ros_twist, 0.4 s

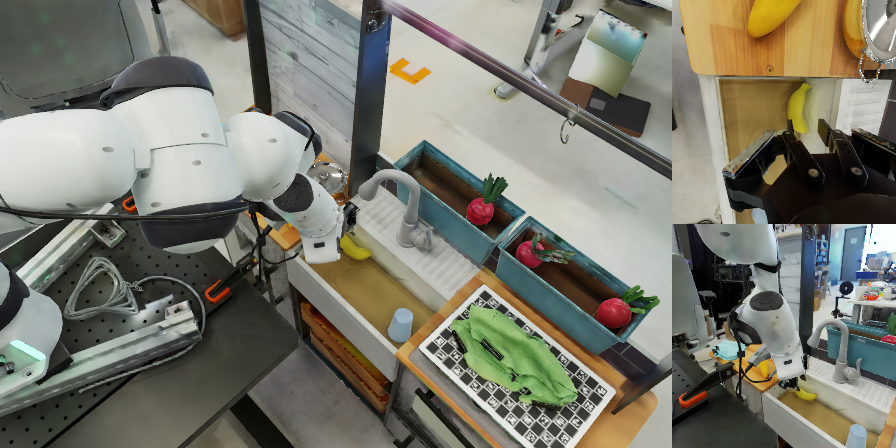R 593 -105 -6, 40 6 -91, 91 7 40, 36. Camera 145 -595 1044, 36 42 -83, 75 -66 -1

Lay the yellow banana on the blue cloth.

twist: {linear: {x: 0.036, y: 0.008, z: -0.080}, angular: {x: 0.00, y: -0.08, z: 0.00}}
gripper: {position: 0.036}
